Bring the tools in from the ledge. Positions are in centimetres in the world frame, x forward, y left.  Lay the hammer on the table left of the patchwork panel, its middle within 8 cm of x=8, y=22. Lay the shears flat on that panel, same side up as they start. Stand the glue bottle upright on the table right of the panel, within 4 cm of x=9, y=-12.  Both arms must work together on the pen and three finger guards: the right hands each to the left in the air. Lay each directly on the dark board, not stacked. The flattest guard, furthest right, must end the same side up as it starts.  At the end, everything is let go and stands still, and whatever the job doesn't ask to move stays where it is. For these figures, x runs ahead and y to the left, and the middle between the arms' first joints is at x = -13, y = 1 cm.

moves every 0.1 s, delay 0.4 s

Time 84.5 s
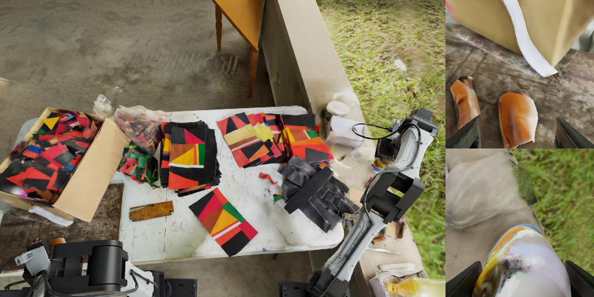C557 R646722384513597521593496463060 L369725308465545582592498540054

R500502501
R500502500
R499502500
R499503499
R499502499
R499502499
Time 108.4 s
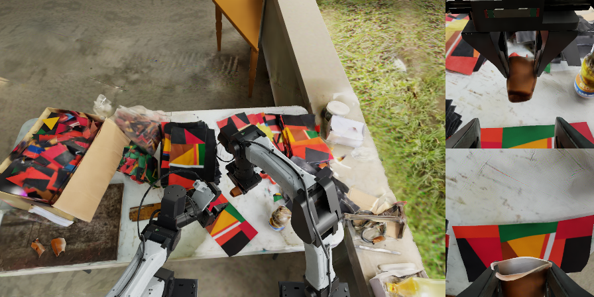C557 R514714352500600494559495419034 L498707341573540555561498421055

R498492496 L501497500
R500492497 L500498500
R501493499
R501494500
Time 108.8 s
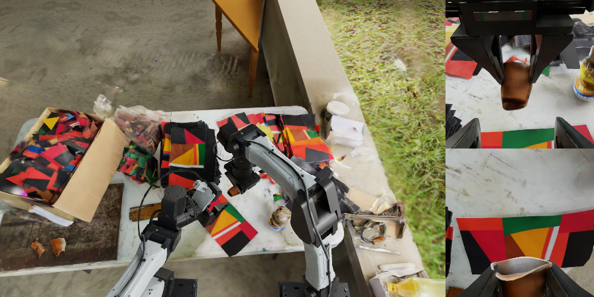C557 R512713351496600493560497420034 L499705341574538555560499420055

R501497500
hold
hold
hold
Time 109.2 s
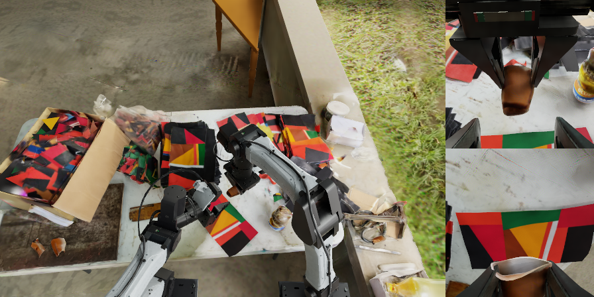C557 R511711350495600494559498420034 L499705341575537555560499420055

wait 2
L506504505
L512507509
L517510513
L517510518
L514507519502496500500
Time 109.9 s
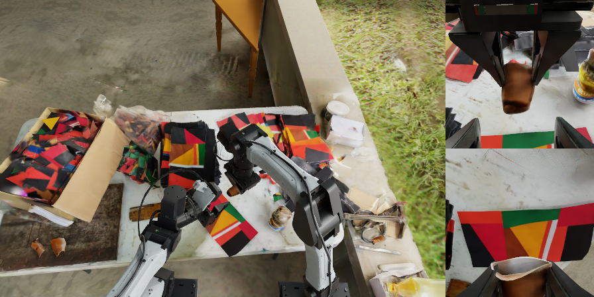C557 R511710350495600494559498419034 L499705341575537555560499420055

L513501520504496500500
L508496516504496499500
L503494513504496499500
L501490511505497499500
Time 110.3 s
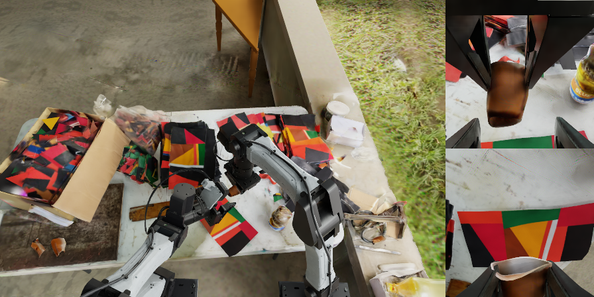C557 R511710350495600494559498419034 L505710343576540551557496418055

L500492509504497500500
L500494508503497500500
L500495508502497500500
L500496506502498500495
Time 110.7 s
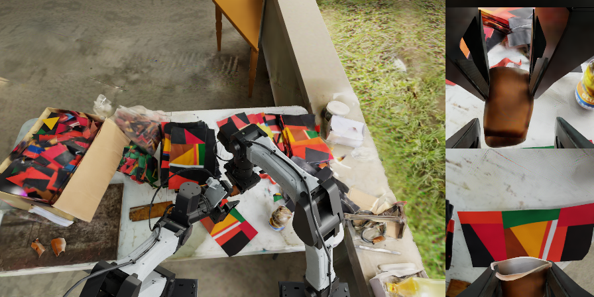C557 R511710350495600494559498419034 L507711345576539552558497418055

L501496505501499500495
L501496503501500500492
L501496502501500500492
L500499501500500500492
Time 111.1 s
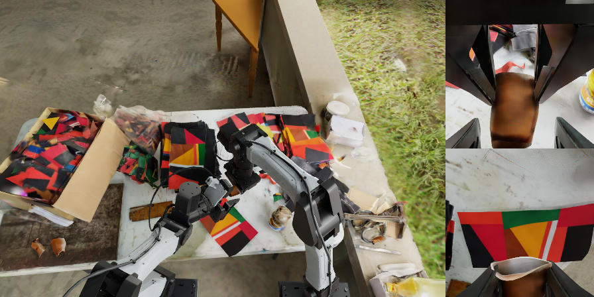C557 R512710350495600494559498419034 L507711346575538554559498419054

L500501500500500500492
L500501499500500500492
L500501499500500500492
L500501500500500500492
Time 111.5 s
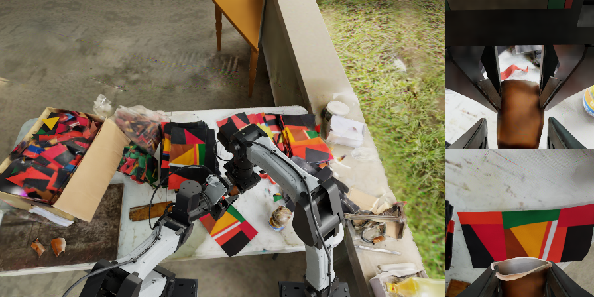C557 R512710350495600494559498419034 L507709347575537555560499420043

L499501500500500500492
L499501500500500500492
L499500500500500500492
L500500499500500500492
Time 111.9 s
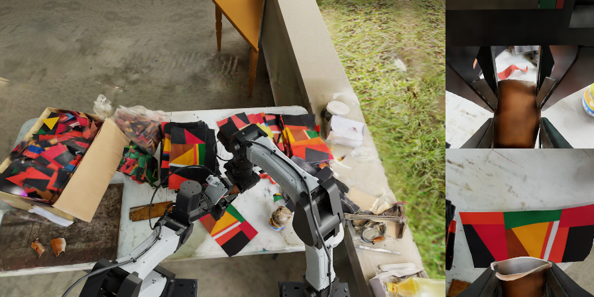C557 R511710351495600495559499419034 L507710347575537555560499420032

L500501499500500500495
L500501500500500500506
R501501499499499500524 L499500500
R501501499499499500524
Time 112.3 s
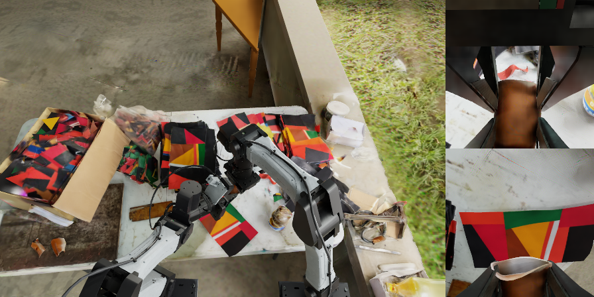C557 R511710351495600495559499419034 L507710347575537555560499420029

R501501499499499500515
hold
hold
hold
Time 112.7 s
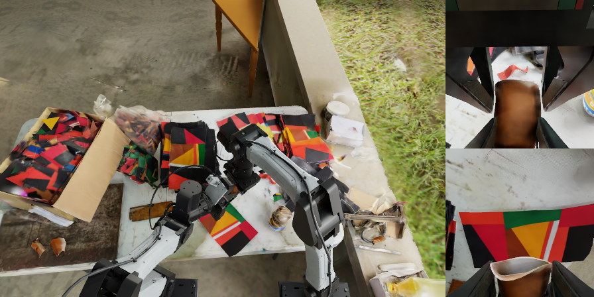C557 R511710351495600495559499419049 L507710347575537555560499420029

R509499507 L489498492
R519496514 L479496485
R529494516500502501500 L467496482497496502500
R535492516 L462503481493494504500
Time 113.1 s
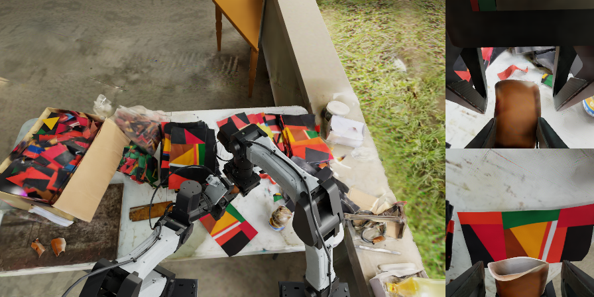C557 R512710350495600494560498420056 L507710347575537555560499420029

R536492506501504500495 L459512485489490506500
R535490496501504501495 L458518487485487507500
R535489488502505501492 L458519490484485508500
R535489487502506501492 L457516493484483508500
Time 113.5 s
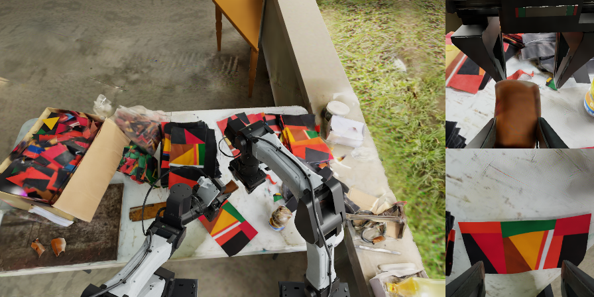C557 R519710354495600493558497419056 L499703345572532562564502424029

R534491487502507501492 L456510496486482508500
R534494488502507500492 L455507496487481508500
R534497488502507500492 L455508494488481507500
R534497488503507500492 L455508492489481506500
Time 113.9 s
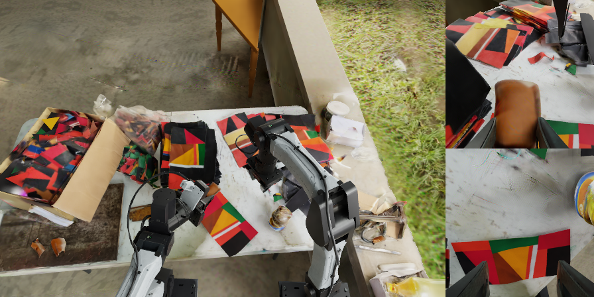C557 R530708352495600493554497416048 L487705343561541568575499434029

R534498489503507500493 L455509490490482505500
R535497490504507500495 L456508488491484505500
R535499491504507500500 L458508487493485504500
R535500491503507500500 L461507485495487503500
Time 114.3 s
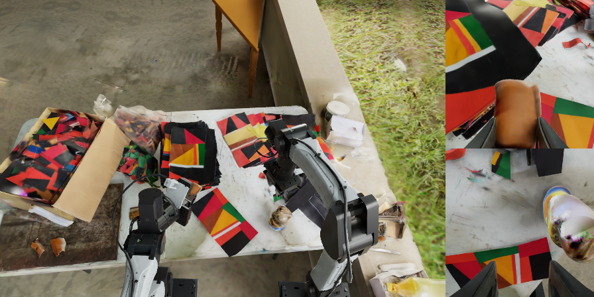C557 R543707345494600492546496411036 L471705343541551575589497454029

R535502491503506500500 L464507484496490502500
R535505491503506499500 L467507483497491501500
R534507490503505499500 L470507482498493500500
R534508491503505499500 L473506482500495500500
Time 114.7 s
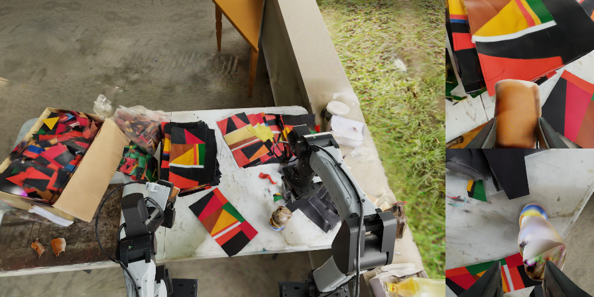C557 R555706340493600493537496407032 L454707341521556580597500475029

R535508492504505499500 L474508482501496499500
R536508492504505498500 L476509482502497498500
R536508491504505498500 L478512483502498497500
R537508492503505498500 L479513483503498496500
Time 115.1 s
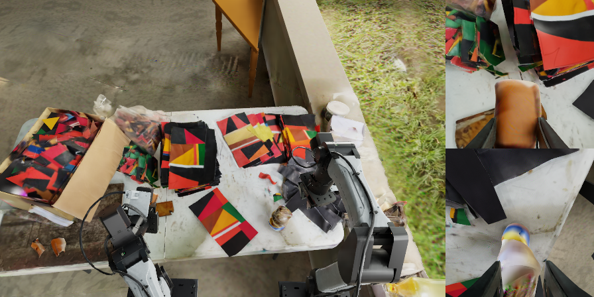C557 R566709335492599493529496404032 L439708336504558582600503493029

R537508492503505498500 L480513484504499496500
R537509491503505498500 L480512485504498497500
R537509490503504497500 L480511487505498497500
R538509490503504497500 L478509488506498498500
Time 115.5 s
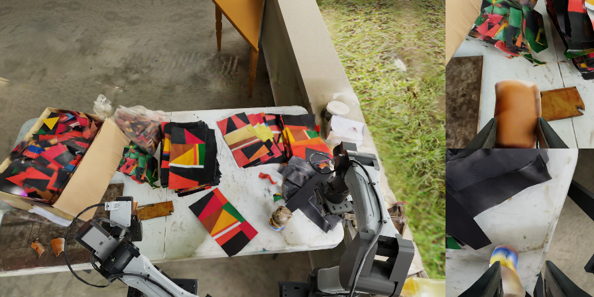C557 R576711331491599495522497402032 L427710330493556582600504505029

R538509491503504497500 L474509488507496499500
R539509490503504497500 L472508489507496500500
R539510490502504497500 L471506490508495501500
R539511490501504497500 L469505491508494501500
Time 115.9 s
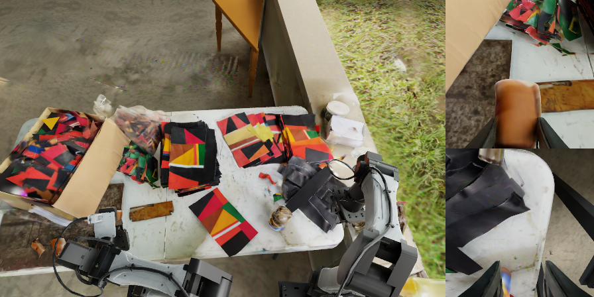C557 R587714326490599495513497401032 L416714324486556582599502515029

R539513489501504498500 L467505492508494502500
R539514489501505498500 L466506492508493501500
R540513488501505498500 L465508493508493501500
R540513489500505498500 L465509493508492501500
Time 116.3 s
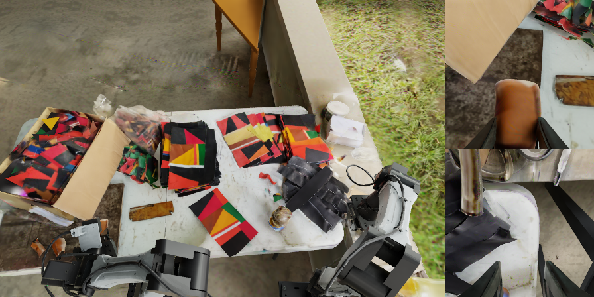C557 R598716322491600498505499400032 L405719318479554582597500525029

R541513489500504498500 L469515496507493501500
R541510491501504497500 L474519497507495500500
R535505496502503495500 L485516500506497499500
R533503498502502495500 L492514500505499499500
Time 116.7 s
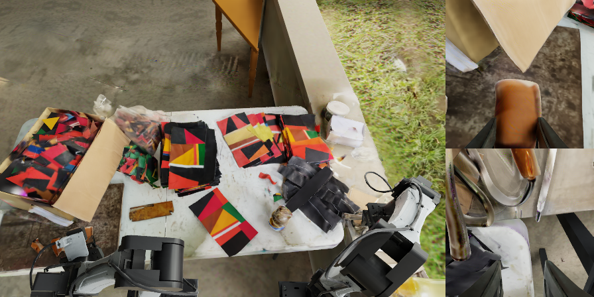C557 R609720317490600499497499400032 L393723314470550581594500534029

R530503498502502495500 L497511502504500500500
R530504497501503496500 L500514502504501499500
R528503497501503496500 L503515502504501497500
R522501500501502496500 L504510502504501497500
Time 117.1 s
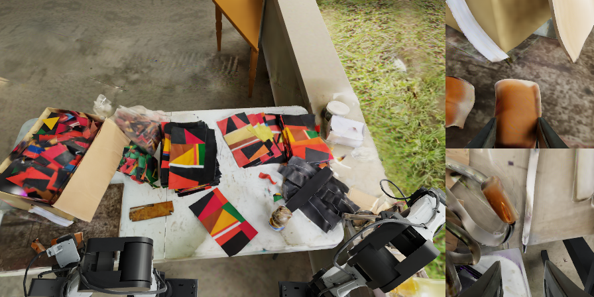C557 R618724312489599499491498400032 L385729313465548580592500540029

R521501501501501496500 L505507503504501497500
R520501500501501497500 L507506503504501497500
R521502500501502497500 L509508503504501495500
R521502499501503497500 L510510503503502495500
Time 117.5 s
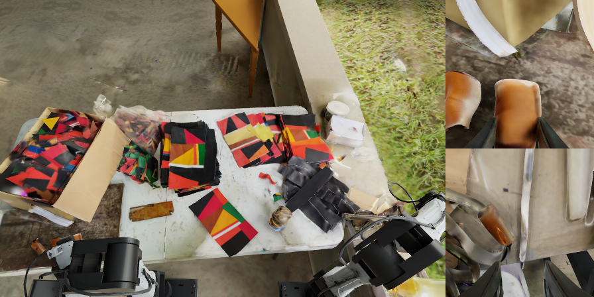C557 R623725310490599499488498401032 L382733313463547580591502541029

R520502500501502497500 L509510503503502495500
R520502500501502497500 L509509503503502495500
R517501501501501497500 L510507503503502495500
R515500502501501497500 L510506503503502495500
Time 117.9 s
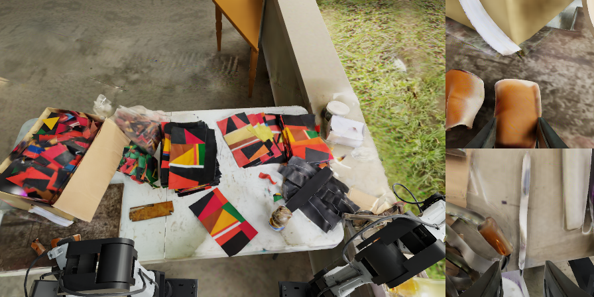C557 R625726309490600500487498401032 L381734312462546580591504541029

R513500503501501497500 L511505503503502495500
R513500503500501497500 L511505503503502494500
R512500503500501497500 L511505503503502494500
R513500502500501497500 L511505503503502494500
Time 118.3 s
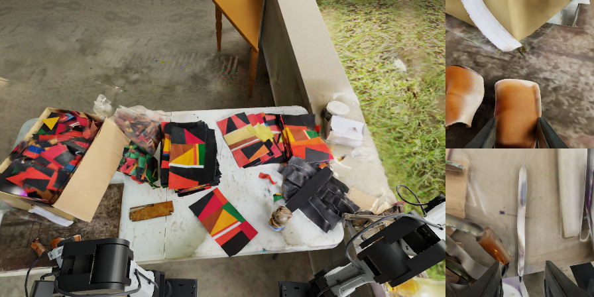C557 R627726309490599500486499401032 L381736312462546580591504541029

R510500502501501497500 L511505502503501495500
R507500501 L509504502503501496500
R503500500 L505502501502501497500
hold
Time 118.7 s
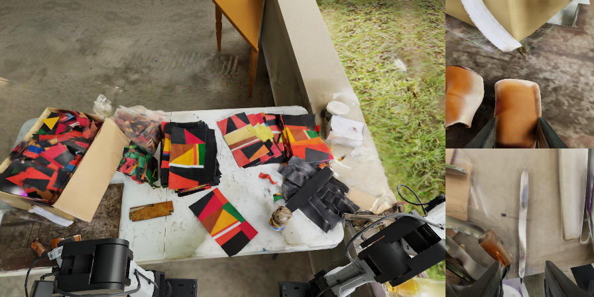C557 R629726309491600500486499401032 L381736313463546581591503541029

L499499499
L497498499
L497498499
L496498500
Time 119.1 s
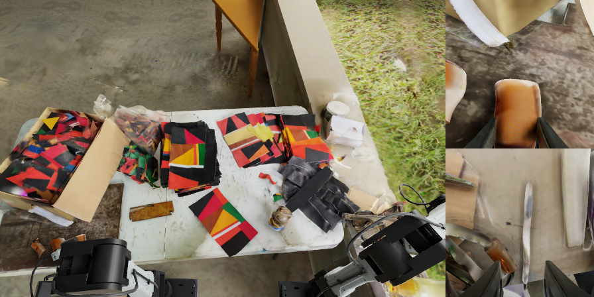C557 R631726309493600501485500401032 L384737313466545582592498540029

L497498500
L497498500
L498499500
hold
hold
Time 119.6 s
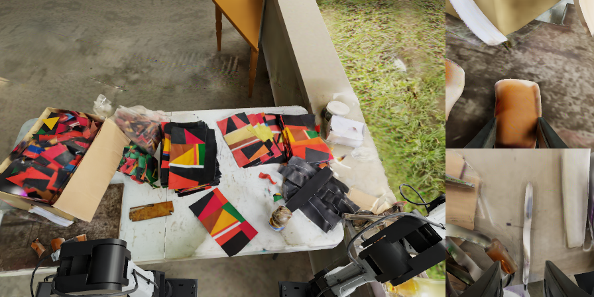C557 R631726309493600501485500401032 L384737313466545582592497540029

hold
hold
R499505497 L500500500500500501518
R498510493499501500500 L500500500500500501518
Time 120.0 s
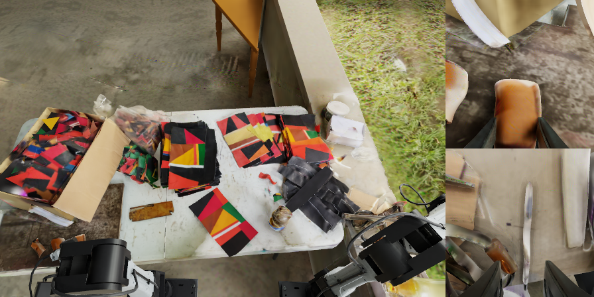C557 R631726309493600501485500401032 L384737313466545582592498540029

R497516493 L500500500500500501511
R495520493
R497522497 L501491497
R499523498 L503483495
R500518499 L503483495
